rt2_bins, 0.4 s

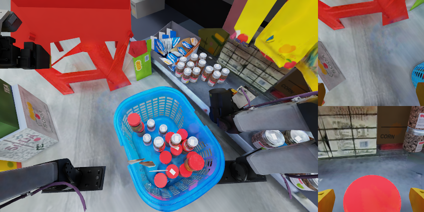R 273 -384 220, 49 -85 -17, -87 -50 1, 77. L 277 350 435, 47 0 -88, -2 -100 -1, 93. Camera -13 8 694, 49 -4 -87, -4 -100 2

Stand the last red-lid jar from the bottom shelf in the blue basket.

0 122 127 120 137 146 127 41 128 128 128 128 128 128 0
